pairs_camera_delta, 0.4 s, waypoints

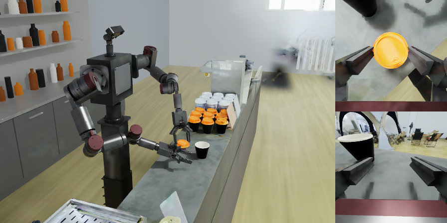R 136 264 1728, 94 32 10, -2 34 -94, 81. L 92 197 1904, 11 99 7, -92 13 -36, 73. Camera 884, 0 -94 -34

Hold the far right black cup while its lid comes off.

R: grip=+2 | L: position x=-10 y=+25 z=+13 rotation rx=+2.6 ry=-0.4 rz=+1.2 grip=-6
